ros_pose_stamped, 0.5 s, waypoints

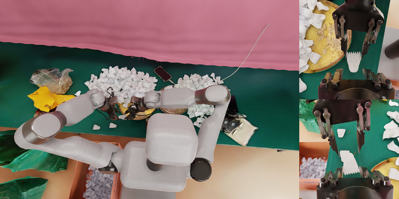R 319 210 121, -10 60 -79, 100 7 -7, 37. L 312 247 138, 7 -28 -96, -97 -24 0, 46. Camera -116 31 1236, 46 2 -89, 8 -100 2
right_pose: {position: {x: 0.3191, y: 0.2100, z: 0.1208}, orientation: {x: -0.653, y: -0.686, z: -0.195, w: 0.255}}
right_gripper: {position: 0.0371}
left_pose: {position: {x: 0.3125, y: 0.2474, z: 0.1377}, orientation: {x: 0.778, y: -0.610, z: 0.116, w: 0.092}}
left_gripper: {position: 0.0459}

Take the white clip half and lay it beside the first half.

right_pose: {position: {x: 0.3200, y: 0.2110, z: 0.1207}, orientation: {x: -0.652, y: -0.686, z: -0.197, w: 0.255}}
right_gripper: {position: 0.0303}
left_pose: {position: {x: 0.3138, y: 0.2343, z: 0.1251}, orientation: {x: 0.778, y: -0.610, z: 0.116, w: 0.091}}
left_gripper: {position: 0.0461}
